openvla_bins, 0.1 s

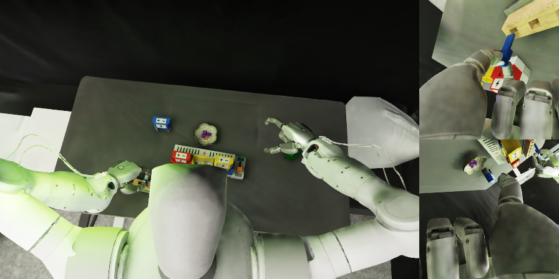R 217 -7 1084, -62 14 77, -10 96 -26, 87, tips -63 -39 201, -64 -143 200, -29 -73 101, -9 -77 96, 10 -85 87. L -237 156 1113, 32 39 86, 18 -92 35, 9, tips -40 87 191, -42 105 191, -23 80 98, -2 81 92, 15 86 84. Camera 1199, 1 -35 -94

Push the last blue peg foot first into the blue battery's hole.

124 129 127 107 115 136 131 132 117 129 133 139 129 128 128 128 128 128 128 128 128 128 141 125 120 124 145 120 0 128 128 128 128 128 128 128 128 128 128 128 128 128 128 128
